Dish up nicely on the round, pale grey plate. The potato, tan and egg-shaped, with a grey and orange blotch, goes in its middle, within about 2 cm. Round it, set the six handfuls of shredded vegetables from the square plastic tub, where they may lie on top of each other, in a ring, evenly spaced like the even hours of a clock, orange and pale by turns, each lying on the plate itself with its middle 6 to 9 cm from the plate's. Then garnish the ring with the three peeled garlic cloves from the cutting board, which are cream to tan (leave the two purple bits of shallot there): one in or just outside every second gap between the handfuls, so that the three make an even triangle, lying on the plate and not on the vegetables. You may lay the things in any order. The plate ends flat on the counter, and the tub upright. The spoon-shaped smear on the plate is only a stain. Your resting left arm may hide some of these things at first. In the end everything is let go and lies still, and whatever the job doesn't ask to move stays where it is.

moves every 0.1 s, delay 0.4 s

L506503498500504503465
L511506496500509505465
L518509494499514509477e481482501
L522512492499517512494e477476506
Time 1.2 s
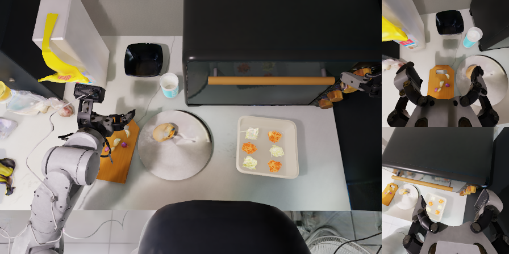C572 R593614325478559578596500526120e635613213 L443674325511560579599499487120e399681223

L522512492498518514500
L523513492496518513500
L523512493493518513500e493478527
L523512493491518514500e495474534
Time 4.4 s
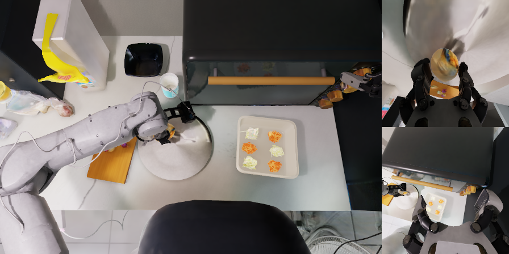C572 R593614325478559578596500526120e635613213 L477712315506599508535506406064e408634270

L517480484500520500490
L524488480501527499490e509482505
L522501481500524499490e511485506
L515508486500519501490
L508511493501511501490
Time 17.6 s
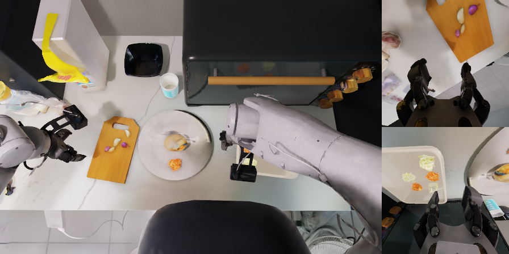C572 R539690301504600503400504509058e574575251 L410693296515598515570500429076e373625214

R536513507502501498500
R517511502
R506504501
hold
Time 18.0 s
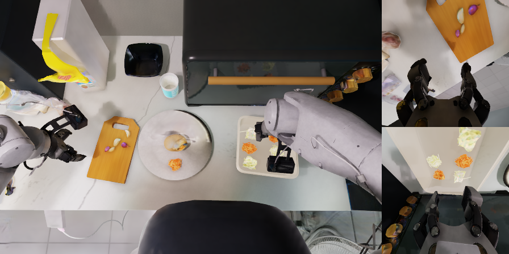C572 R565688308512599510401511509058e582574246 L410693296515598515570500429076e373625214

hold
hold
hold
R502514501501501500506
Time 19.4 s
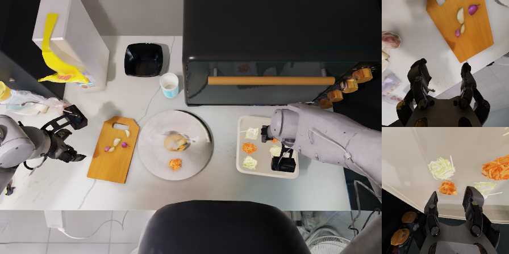C572 R574712312513598512401511511064e586586259 L410693296515598515570500429076e373625214

R499500499500500500494
R499500499500500500494
R500500500500500500494
R500500500500500500494
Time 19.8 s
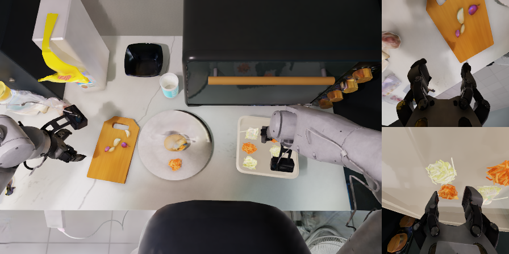C572 R575715312513598513401511511059e586588261 L410693296515598515570500429076e373625214

R500500500500500500494
R500500500500500500494
R500500500500500500494
R500500500500500500494
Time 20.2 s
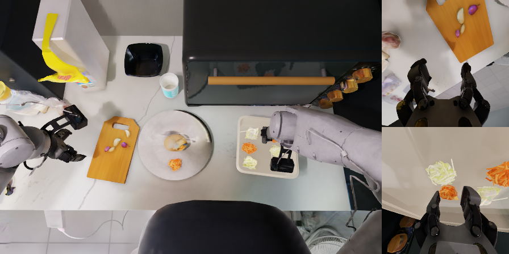C572 R575715312513598513401511511051e586588261 L410693296515598515570500429076e373625214

R500500500500500500494
R500500500500500500494
R500500500500500500495
R498484499500500500495
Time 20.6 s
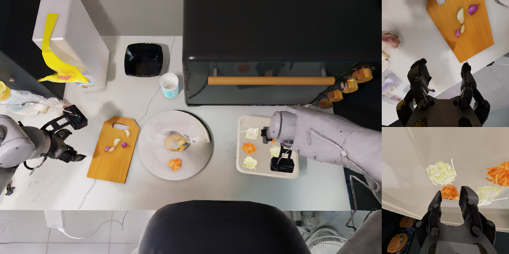C572 R575715312513598513401511511043e586588261 L410693296515598515570500429077e373625214

R497469498500501500507
R489449501504505501500
R480438500506508501500
R461445503510517504500
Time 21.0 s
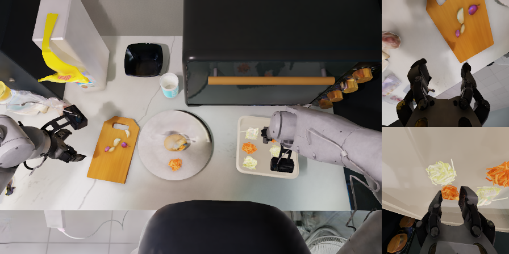C572 R574713311512599512401511511041e586586259 L410693296515598515570500429077e373625214

R447457506514525507500
R436479505512529511500
R431495506510532514500
R429509505505535515500e448499516
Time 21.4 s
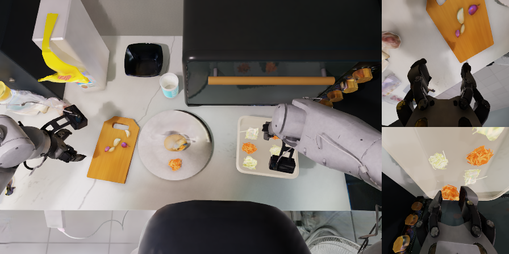C572 R568695311512598516403508524041e586578250 L410693296515598515570500429077e373625214

R426514506501538515500e439504519
R425520508497539513500e434514524
R424525508494539511500e437525528
R431535508493535507500e444537533
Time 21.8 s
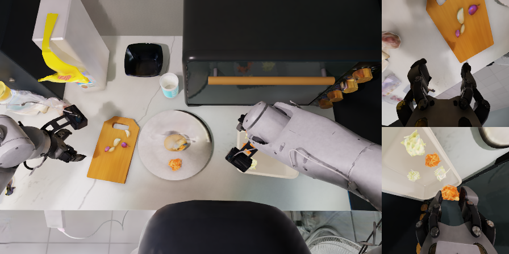C572 R544687312504597526423487562041e579575249 L410693296515598515570500429077e373625214

R439543507492530504500e455547535
R461542504494517502500
R479537503497509501500
R492527502499505500500e502526518
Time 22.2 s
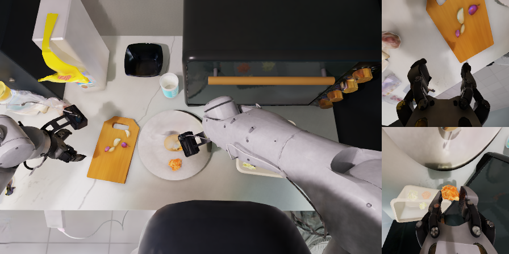C572 R518694314500598520467481593041e558580256 L410693296515598515570500429077e373625214

R497519501e510521516
R498510500499501501514
R499505499499500500513
R500501500500500500508
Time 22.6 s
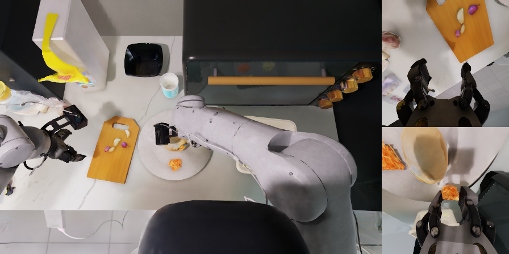C572 R504709315502599513491487599040e546594266 L410693296515598515570500429077e373625214

R500501500e506504503
Re506504503
hold
hold
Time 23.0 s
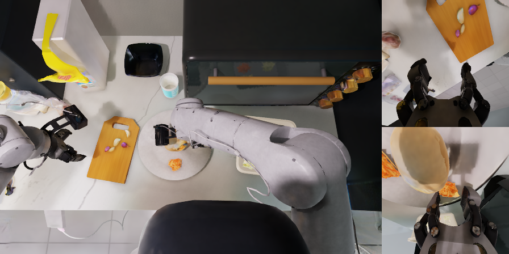C572 R503713315502599512492488599052e548599269 L410693296515598515570500429077e373625214

hold
hold
hold
R503485499
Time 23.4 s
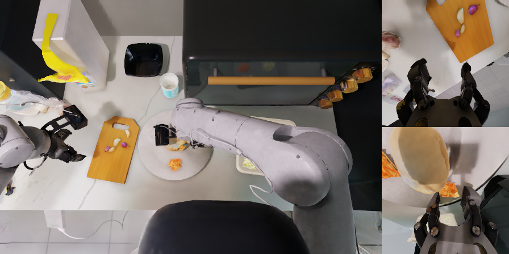C572 R503713315502599513492488599052e550599270 L410693296515598515570500429077e373625214

R506470497501500501500
R524457494504501503500
R542453489506502504500
R557461486507503503500
R563472484507504502500
R567483482504504501500e554479467
R567487483501504500500e551486467
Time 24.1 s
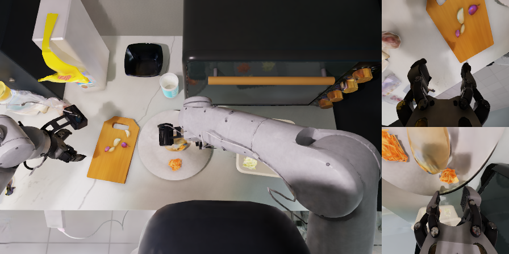C572 R509702313500599515493485599052e558590265 L410693296515598515570500429077e373625214

R568489482496504499500
R568490482493504498500
R568493483490505498500
R568496483487505499500
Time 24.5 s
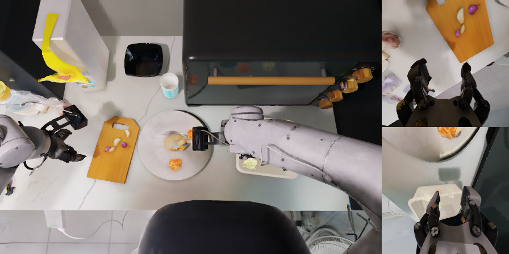C572 R535692308498597523498477597052e579578253 L410693296515598515570500429077e373625214

R552505489489504500500
R537513494493503501500
R517511496496501501500
R506504498e500501501
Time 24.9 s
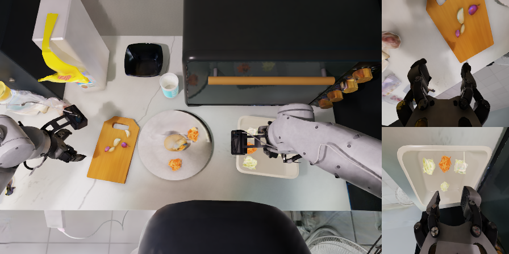C572 R563689301502600510501490600052e595577243 L410693296515598515570500429077e373625214

hold
hold
hold
hold
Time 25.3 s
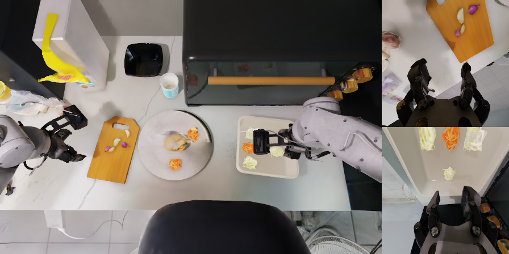C572 R576692299503600501504499600052e601580242 L410693296515598515570500429077e373625214

R500513502500501501500
R500528502
R500541499
R499546499
R499540498
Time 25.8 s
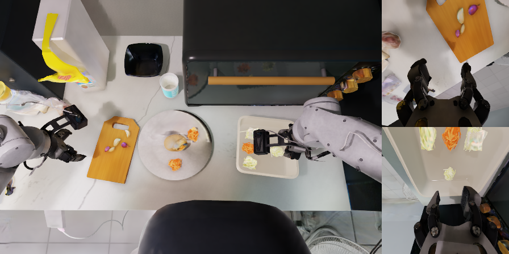C572 R576693299502600501505499600052e601581244 L410693296515598515570500429077e373625214

R499532497
R500521499
R500514499
R499508500500501501495
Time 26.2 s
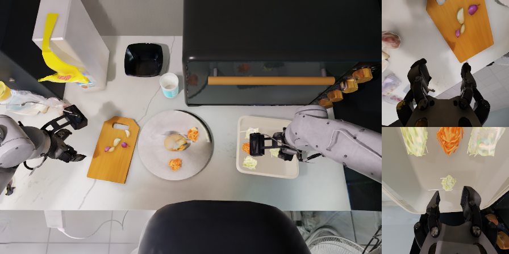C572 R576709300502600501505499600052e602588251 L410693296515598515570500429077e373625214

R499504499500501501495
R500502500500501501494
R500501500500500500494
R500501500500500500494
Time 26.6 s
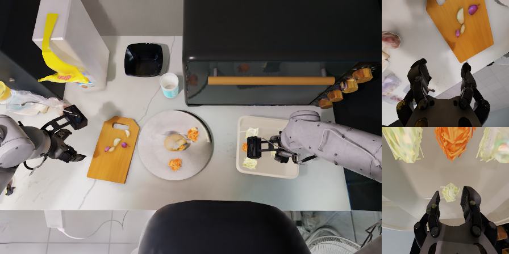C572 R576715299502600500505500600052e602592255 L410693296515598515570500429077e373625214

R500501500500500500494
R500501500500500500494
R500501500500500500494
R500500500500500500494
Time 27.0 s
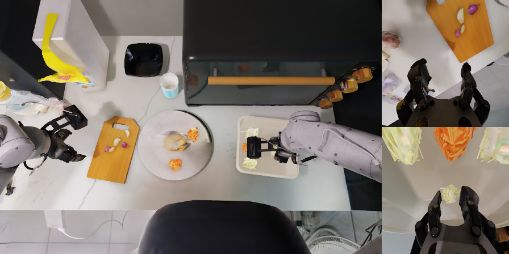C572 R576716299501600500506499600044e602592256 L410693296515598515570500429077e373625214

R500500500500500500495
R498485500500501500495
R496470500501501500507
R481454502505505499500
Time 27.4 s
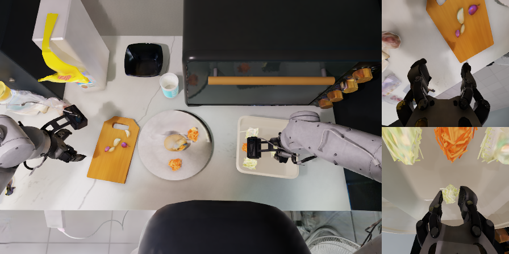C572 R576716299501600500505500600038e602591255 L410693296515598515570500429077e373625214

R468446502507509498500
R451454503509513498500
R441467503510516498500
R434483499506516500500
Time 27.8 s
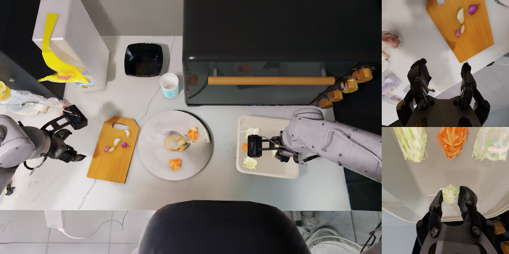C572 R574708299501600501509499600037e601588252 L410693296515598515570500429077e373625214

R432492499503517501500
R431498500498518501500e450501522
R430500500495518500500
R432508501492518497500
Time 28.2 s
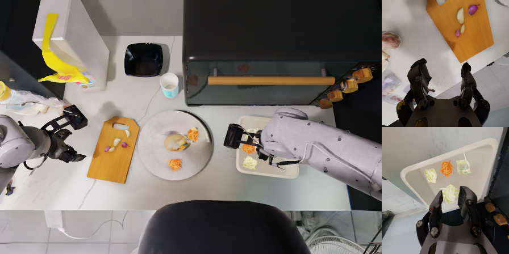C572 R554692299504599512532487594037e588577247 L410693296515598515570500429077e373625214

R432516499489517496500
R443533498490514495500
R455545498491512495500
R475546496494507496500e477545526
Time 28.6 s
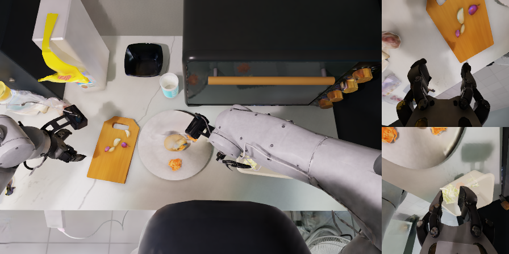C572 R526691298507599507558490581037e568579255 L410693296515598515570500429077e373625214

R489540497498503498500e494536520
R496528495
R499518497
R500509500499500500514
